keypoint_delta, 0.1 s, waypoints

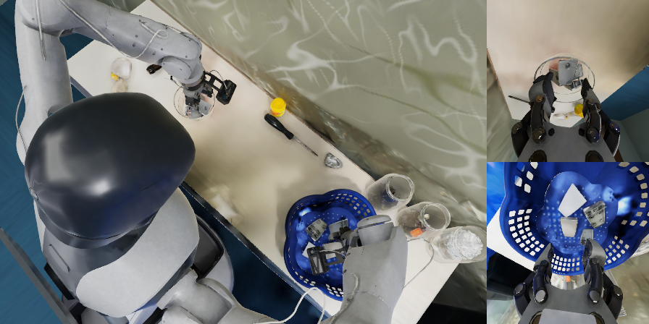R 272 1029 52, -10 100 -2, -22 0 97, 57. L -140 1046 515, 7 100 -2, -36 0 -93, 48. Camera 1137, 0 96 28, 100 0 0

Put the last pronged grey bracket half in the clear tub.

R500500501502500494498501502 L503485500496500497500500505
